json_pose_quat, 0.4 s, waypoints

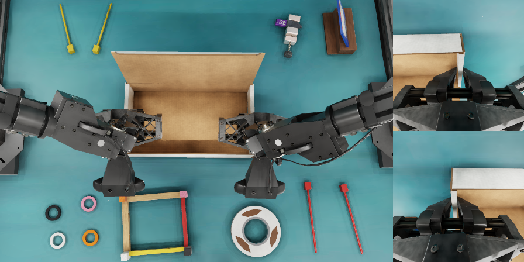R 3 -115 26, 34 -1 -94, 3 100 0, 8. L 16 148 39, 38 6 -92, 0 100 6, 13. Camera -166 4 766, 21 0 -98, -2 -100 0
{"right": {"position": [0.003, -0.115, 0.026], "rotation": [0.172, 0.016, 0.985, -0.002], "gripper": 0.008}, "left": {"position": [0.016, 0.148, 0.039], "rotation": [0.194, 0.008, 0.981, 0.030], "gripper": 0.013}}

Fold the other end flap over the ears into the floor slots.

{"right": {"gripper": 0.000}, "left": {"position": [0.014, 0.146, 0.039], "rotation": [0.194, 0.012, 0.980, 0.029], "gripper": 0.030}}
